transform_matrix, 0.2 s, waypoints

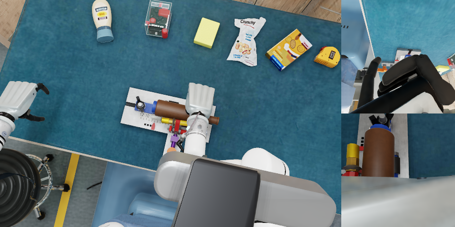R 443 -6 91, 2 50 -86, 100 -2 1, 0, tips -28 96 126, -33 109 128, -30 80 72, -46 83 67, -64 89 60. L 322 417 190, 6 -57 -82, 99 11 0, 71, tips 36 59 138, 39 144 136, 32 81 71, 49 85 65, 65 90 57. Camera 194 1 1125, 19 4 -98, 20 -98 0
right matrix: 0.017 1.000 0.019 0.443 0.864 -0.024 0.503 -0.006 0.503 0.007 -0.864 0.091; gripper: 0.000; thumb: -0.028 0.096 0.126; index: -0.033 0.109 0.128; middle: -0.030 0.080 0.072; ring: -0.046 0.083 0.067; little: -0.064 0.089 0.060
left matrix: -0.093 0.994 0.065 0.322 0.814 0.113 -0.569 0.417 -0.573 0.000 -0.820 0.190; gripper: 0.071; thumb: 0.036 0.059 0.138; index: 0.039 0.144 0.136; middle: 0.032 0.081 0.071; ring: 0.049 0.085 0.065; little: 0.065 0.090 0.057

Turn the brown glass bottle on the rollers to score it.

right matrix: 0.019 1.000 0.016 0.438 0.863 -0.024 0.505 -0.006 0.505 0.004 -0.863 0.085; thumb: -0.028 0.095 0.127; index: -0.033 0.109 0.127
left matrix: -0.092 0.994 0.065 0.322 0.815 0.113 -0.568 0.417 -0.572 0.000 -0.820 0.189; gripper: 0.076; thumb: 0.036 0.060 0.138; index: 0.039 0.143 0.136
